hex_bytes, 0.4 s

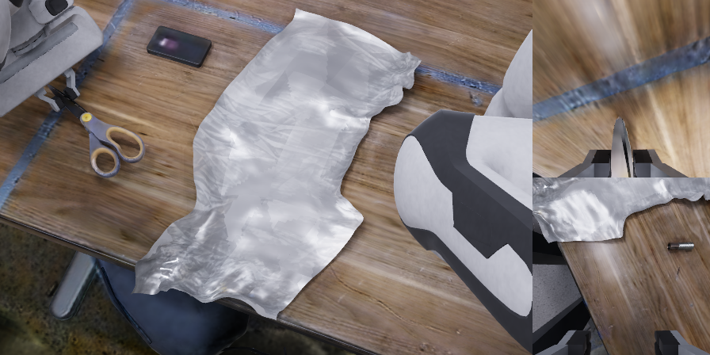R 229 631 306, 0 100 0, 71 0 71, 45. L -305 835 586, 38 84 -38, 69 1 72, 14. Camera 889, 0 88 47, 100 0 0

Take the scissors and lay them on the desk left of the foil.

8008008008008008006E384C804872800800800FF9
